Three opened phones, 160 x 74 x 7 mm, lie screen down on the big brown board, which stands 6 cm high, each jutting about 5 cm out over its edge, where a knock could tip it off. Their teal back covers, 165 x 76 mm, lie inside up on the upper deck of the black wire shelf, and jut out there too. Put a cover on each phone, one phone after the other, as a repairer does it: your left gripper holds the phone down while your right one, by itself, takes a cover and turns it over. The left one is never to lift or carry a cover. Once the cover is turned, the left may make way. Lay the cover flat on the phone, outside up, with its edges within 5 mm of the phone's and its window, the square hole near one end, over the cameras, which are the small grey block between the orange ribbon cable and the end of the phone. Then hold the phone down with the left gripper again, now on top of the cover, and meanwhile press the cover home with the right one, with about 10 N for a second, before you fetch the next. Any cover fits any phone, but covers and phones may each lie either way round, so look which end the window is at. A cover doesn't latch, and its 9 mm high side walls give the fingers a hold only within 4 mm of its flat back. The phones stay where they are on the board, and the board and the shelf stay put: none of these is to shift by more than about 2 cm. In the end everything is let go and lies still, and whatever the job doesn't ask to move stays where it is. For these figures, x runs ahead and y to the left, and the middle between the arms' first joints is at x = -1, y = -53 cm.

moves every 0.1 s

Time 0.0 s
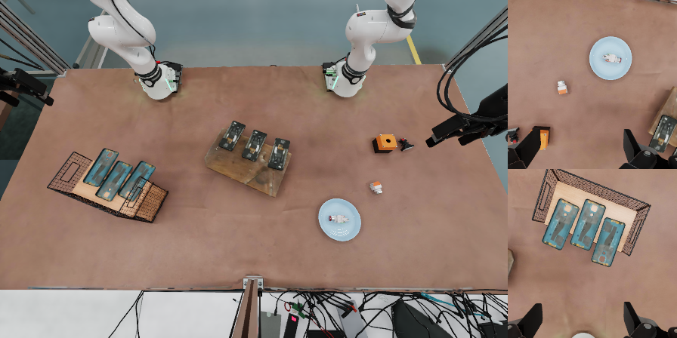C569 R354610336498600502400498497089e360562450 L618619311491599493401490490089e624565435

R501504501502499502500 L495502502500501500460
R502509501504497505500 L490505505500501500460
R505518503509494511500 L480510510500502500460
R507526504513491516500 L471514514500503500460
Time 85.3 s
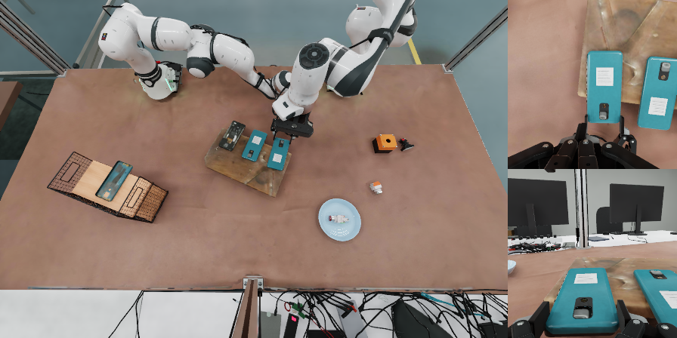C569 R529717365471512405404500529076e440659445 L535679354500600500404500527000e608565437

R500501501499501500513e498512504 L493516493
R500501501499500500513e498510504 L484536485
R500500501499500500509e499505502 L475554478
R502496501 L469569474
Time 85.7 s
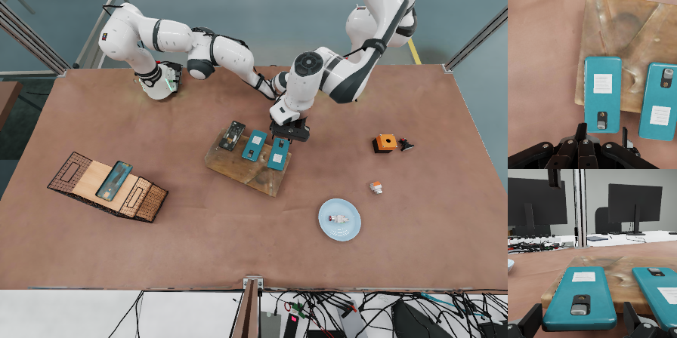C569 R529718365471512405405500530089e439662446 L532687352500600498404501527000e606568432

R502493500 L465576471
R502489499 L470570474
R501487499 L476562478
R501483499 L484547483
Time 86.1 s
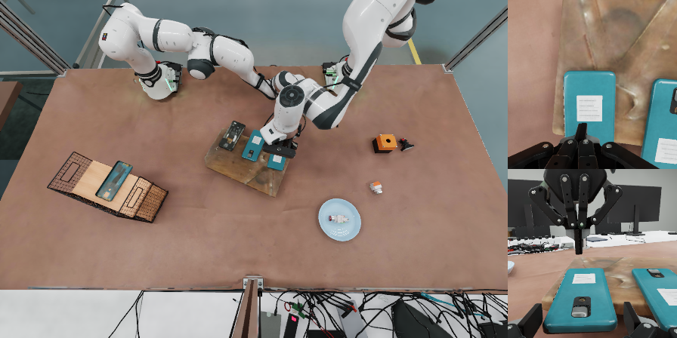C569 R529717365470512405405501530089e439662446 L526708347500600500404500528000e599576418

R501479499 L490533487
R501478499 L494520490
R500479499 L496512492
R498483497502499501500 L496508493
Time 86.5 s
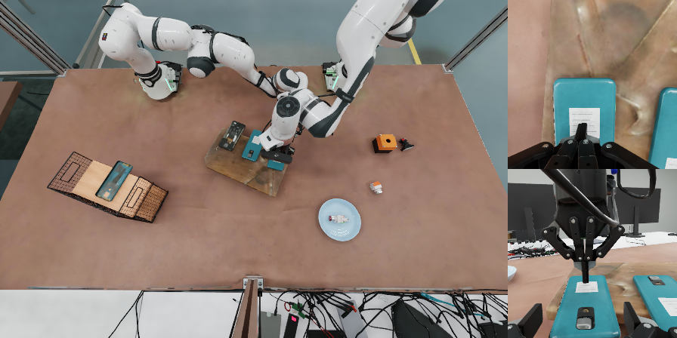C569 R530713365470512405405502530089e440658446 L524714346500600500404500528000e596580413

R496487495504499500500 L497507493
R494491489510498499500 L497508494
R493495485515498497500 L497509494
R492497481520497494500 L497510494
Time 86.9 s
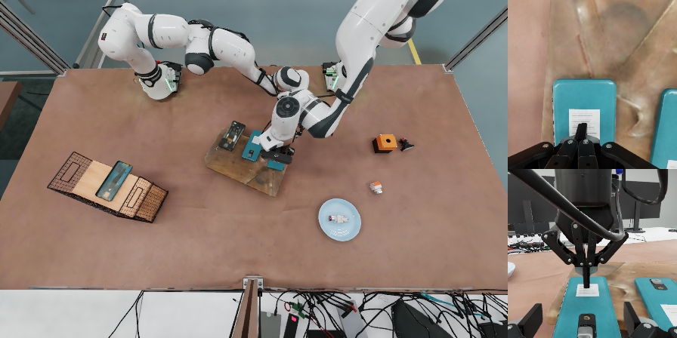C569 R530712362470519406405499530089e440651442 L524715346500600500404500528000e596581413

R491497480522497492500 L497510494
R489497482523497492500 L497510494
R487498486522497492500 L497509494
R488498492518497493500 L497508494
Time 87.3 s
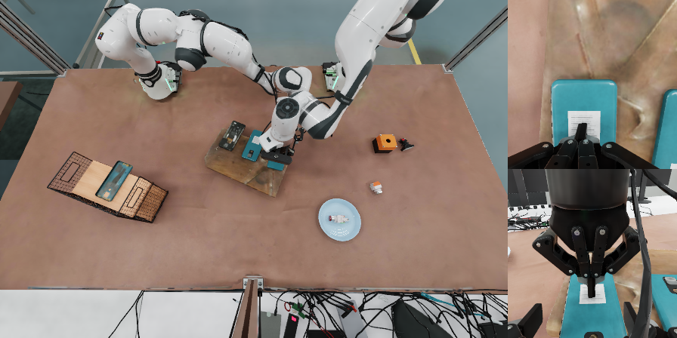C569 R529712354473540413405500530089e438637432 L524717346500600500404500528000e595581412

R489498498514497495500 L497507494
R490498505509497497500 L497506494
R492498509505497499500 L497506494
R494498511503497500500 L496505494
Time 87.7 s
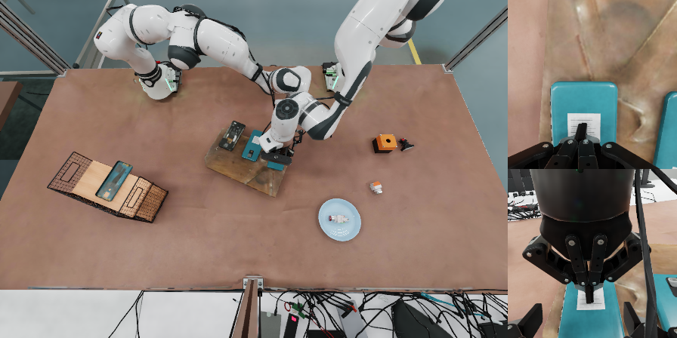C569 R528712352474548416405500530089e436630428 L524717345500600499404500527000e595582412

R495497510503497499500 L497505496
R495496509502497499500 L498505498
R495495508502497499500 L500505500
R494496507 L501504501
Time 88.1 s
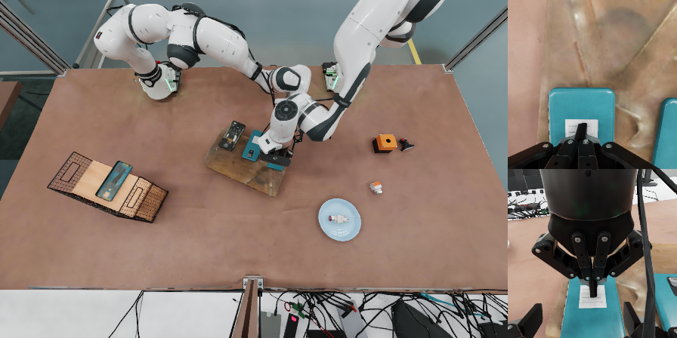C569 R529711352476549416404501528089e436628427 L523717344500600499404500527000e595582411

R492500508 L502504502
R491506509 L502504502
R490513510501499503500 L502504502
R491517510501499504500 L502504502
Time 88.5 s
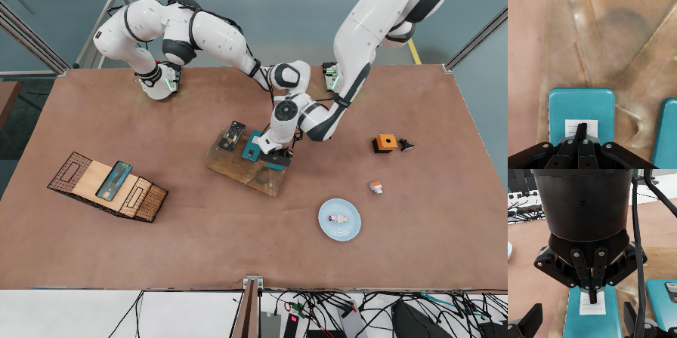C569 R528708353477550416404502528089e434624426 L523717344500600499404500527000e595583411

R494516508501499503500 L502504502
R497510504 L502504502
R501504500 L502504502
R503499498 L502504502
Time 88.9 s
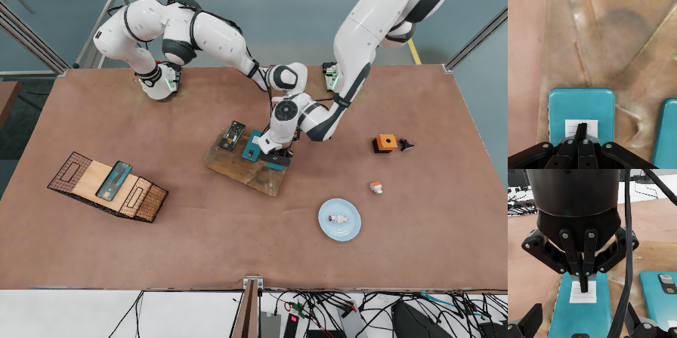C569 R526712355476550417404500527089e434624426 L523717344500600499404500527000e595583411

R503498497 L502504502
R503498497 L502504502
R503498497 L502504502
R503499498 L502504502
R502500498 L502504502
R502501499 L502504502
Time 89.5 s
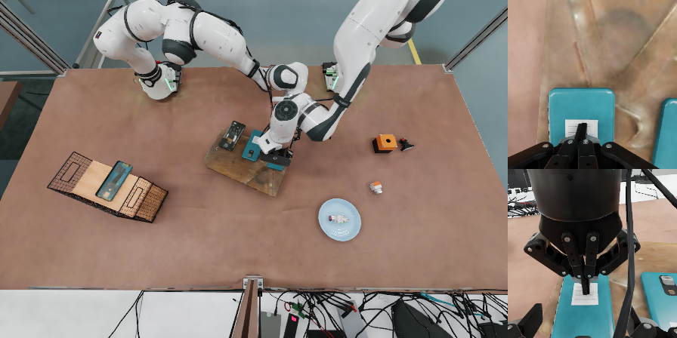C569 R526711355477550417404501527089e434624426 L523717344500600499404500527000e595583411

R501502499 L502504502
R501502499 L502504502
R501502500 L502504502
R501502500 L502504502
R501504500500500501460 L502504502
R501508500500500501460 L502504502
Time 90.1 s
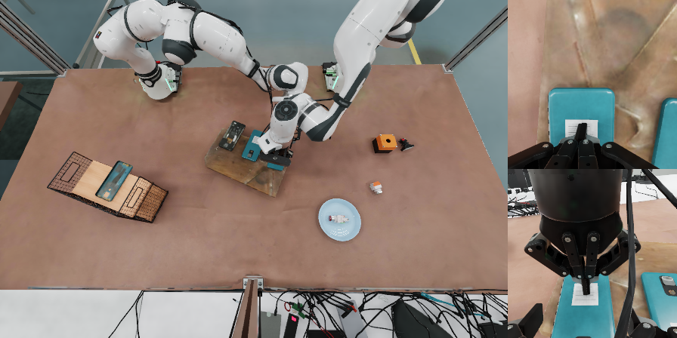C569 R527711355476550417404500527079e434624426 L523717344500600499404500527000e595583411

R501510500500500501460 L502504502
R502511500500500501460 L502504502
R502509500499500500460 L502504502
R503506500499500500460 L502504502
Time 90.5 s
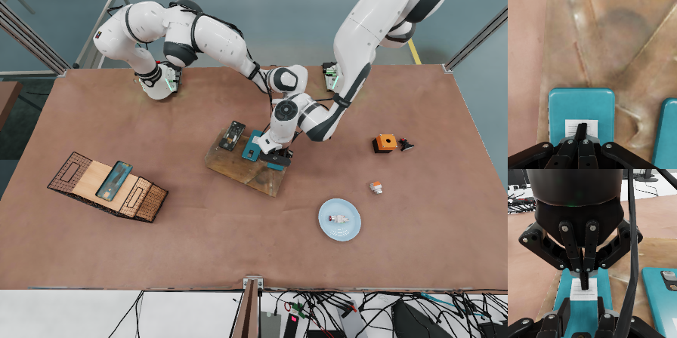C569 R526715354476551417404500528026e435626426 L523717344500600499404500527000e595583411

R503504500499500500466 L502504502
R503503500499499500482 L502504502
R503504501499499500491 L502504502
R502506501 L502504502
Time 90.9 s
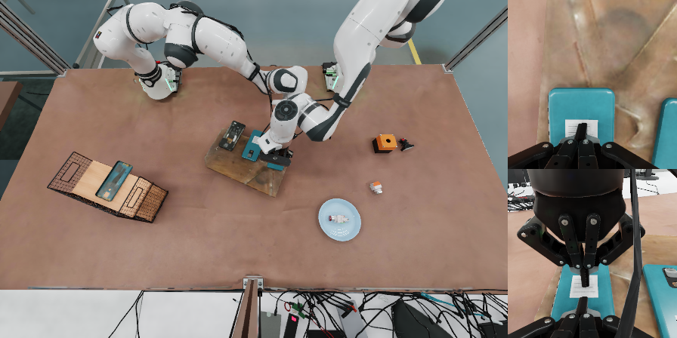C569 R526716354476551417404500528000e435627426 L523717344500600499404500527000e595583411

R502507500 L502504502
R502511500 L502504502
R502516500 L502504502
R502520501 L502504502
R502522501 L502504502
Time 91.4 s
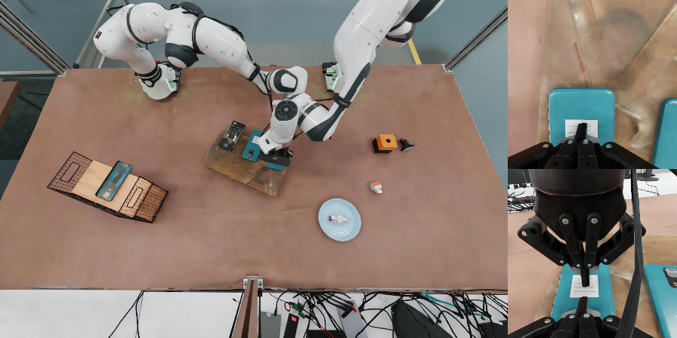C569 R527716354476550417404500528000e435627426 L523717343500600499404500527000e595583411

R502525501 L502504502
R502528501 L502504502
R502528501 L502504502
R502528501 L502504502
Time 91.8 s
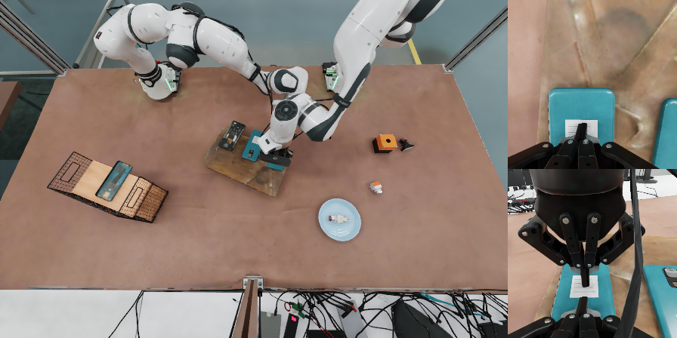C569 R527716354475549416404500528000e436628427 L523717343500600499404500527000e595583411

R502528501 L502504502
R502527501 L502504502
R502526501 L502504502
R502526501 L502504502
R502525501 L502504502
R502525501 L502504502
R502524501 L502504502
R502524501 L502504502
R502524501 L502504502
R502523501 L502504502
R502523501 L502504502
R501522501 L502504502
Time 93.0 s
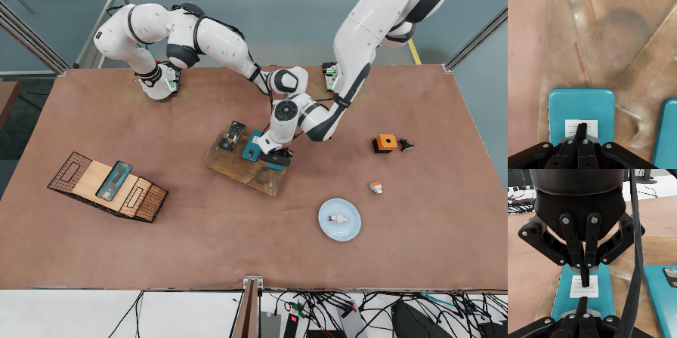C569 R527716354475549416404500528000e436629427 L523717343500600499404500527000e595583411

R502522501 L502504502
R502522501 L502504502
R501521501 L502504502
R501521501 L502504502
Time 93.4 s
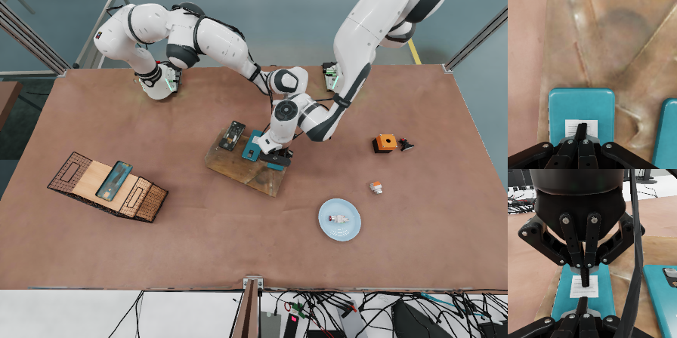C569 R527716354475549416404500528000e436629427 L523717343500600499404500527000e595583411

R501521501 L502504502
R501520501 L502504502
R501520501 L502504502
R501520501 L502504502
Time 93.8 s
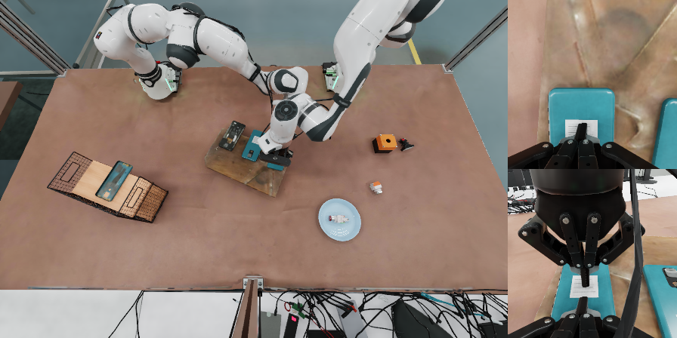C569 R527716354475549416404500528000e436629427 L523717343500600499404500527000e595583411

R501519501 L502504502
R501519501 L502504502
R501519501 L502504502
R501519501 L502504502
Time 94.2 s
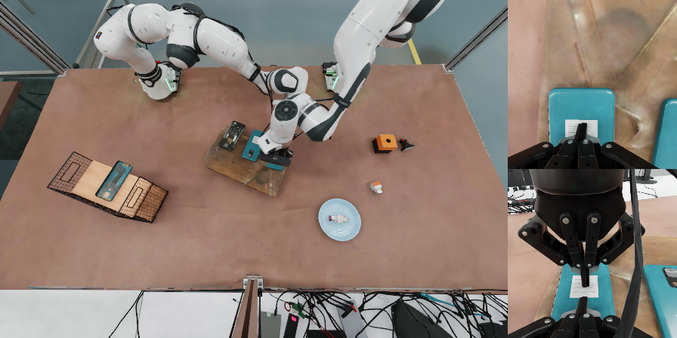C569 R527716354475549416404500528000e436629427 L523717343500600499404500527000e595583411

R501518501 L502504503
R501518501 L502504503
R501518501 L502504502
R501518501 L502504502
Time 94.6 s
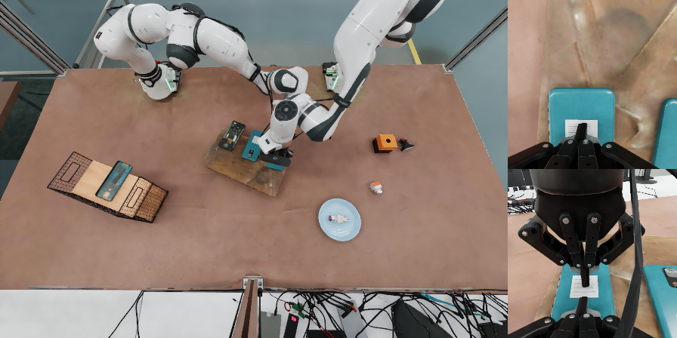C569 R527716354475549416404500528000e436629427 L523717343500600499404500527000e595583411

R501518501 L502504502
R501518501 L502504502
R501514501501499499540 L502504503
R501511501501499499540 L502504503
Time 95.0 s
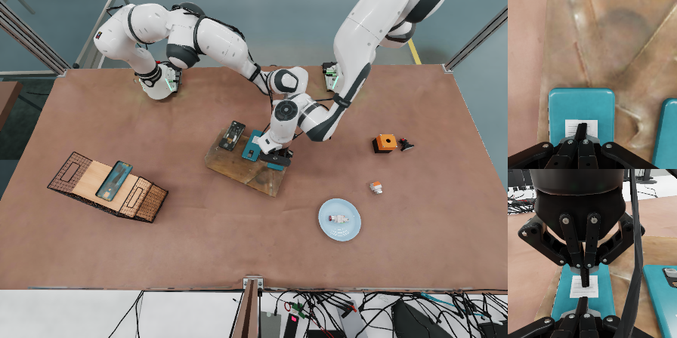C569 R526716354475549416404500528007e436629427 L523717343500600499404500527000e595583411

R501504501501499499540 L502504502
R501497502501498499540 L502504503
R494483504500499500540 L502501502
R487469506499499500540 L502499502
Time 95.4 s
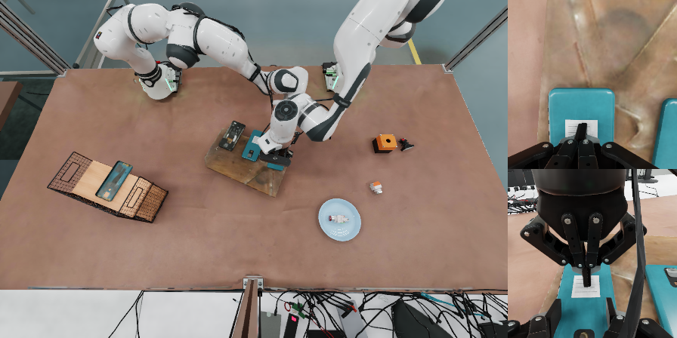C569 R527715354476549416404500528060e435627427 L523717343500600499404500527000e595583411

R473453509498498505535 L503490501
R459441511498496509522 L504482500
R439436513498492518509 L506467499
R424435513498490524500 L508454498
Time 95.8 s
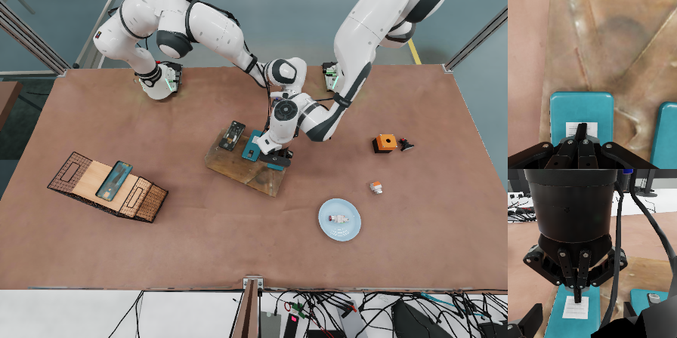C569 R521702355475546415403492524088e431614427 L523715342500600498404500527000e595582411

R407440510499486534500 L512440497
R396446508500483541500 L514431498
R387454503502481549500 L514427501503501501500
R384459499503479555500 L513428504504502502500
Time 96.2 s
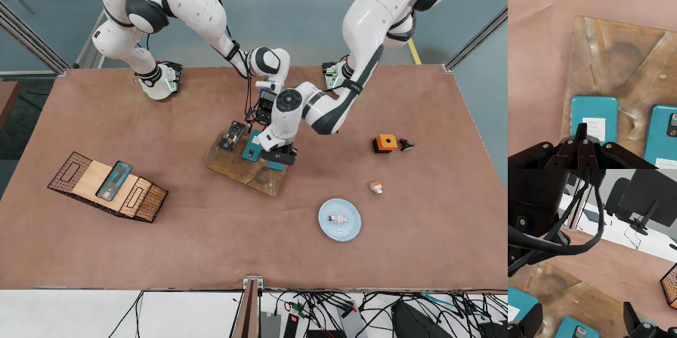C569 R497690355471538412413452508088e419594428 L525698337502600496403503526000e598578416

R383463495504479557500 L507436510504502503500
R385466492505479558500 L501444515505503504500
R386471489506480558500 L490456524506503505500
R388474488506482557500 L482466530506504506500
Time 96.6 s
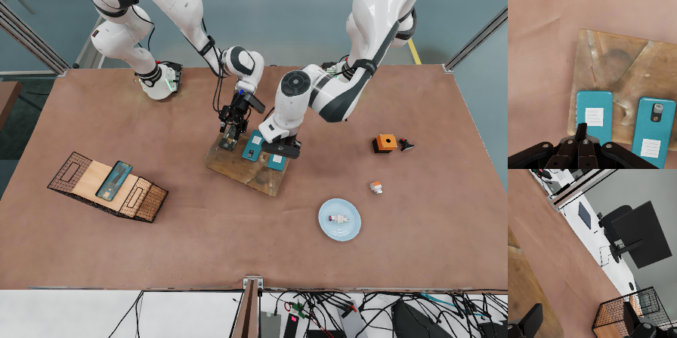C569 R466683351467527409455411490088e405580430 L524684337499600497404500527000e601574421

R390479487507483556500 L472476538506505507500
R392482487508485556500 L465484543507506508500
R393486487509487556500 L461488547507506509500
R395488488510488557500 L459490548506506509500
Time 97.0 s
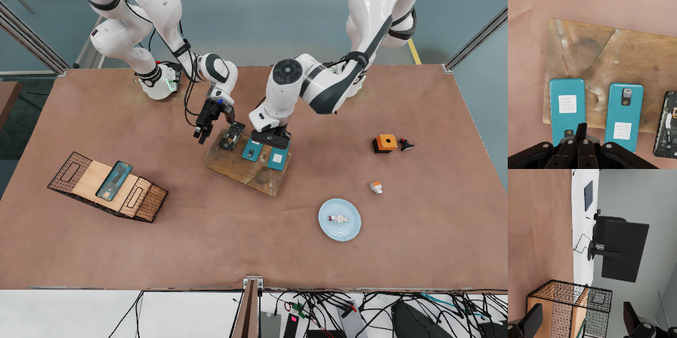C569 R435681345465516407515403478088e395572433 L513681347493600501405493530000e600573423

R396491489511490558500 L457491547506506510500
R397493489512492559500 L456492546505506510500
R400496491512494559500 L456494546505506510500
R403497492511495560500 L456497545505506511500
